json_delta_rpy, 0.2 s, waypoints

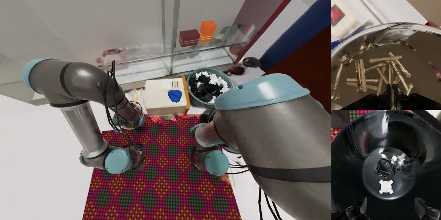R 227 -571 94, -1 0 -100, 100 -8 -1, 87. L 346 347 -159, -5 4 -100, -65 -76 0, 7. Camera 67 9 747, 38 1 -93, 2 -100 -1

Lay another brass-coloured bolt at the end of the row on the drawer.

{"right": {"position": {"x": 0.0, "y": -0.2, "z": 0.1}}, "left": {"position": {"x": 0.9, "y": -1.5, "z": 55.1}, "rotation": {"roll": -0.8, "pitch": -0.4, "yaw": -4.1}, "grip": 0.00}}
